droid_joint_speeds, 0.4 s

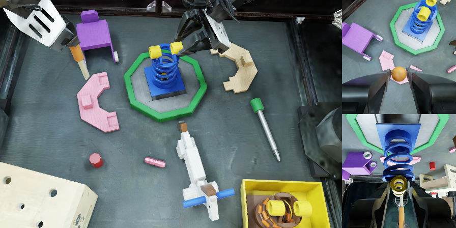R joints -40 3 23 55 47 -88, 172 -51 163, -21 69 -69, -96 -28 1, 28. L joints 7 -22 20 18 68 -41, 100 160 271, 33 -36 -87, -72 -70 2, 19. Camera -261 -11 699, 44 -4 -90, 1 -100 5

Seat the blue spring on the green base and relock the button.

[-0.01, -0.03, -0.01, 0.05, -0.01, -0.04, 1.00, 0.00, 0.00, 0.00, 0.00, 0.00, 0.00, 1.00]
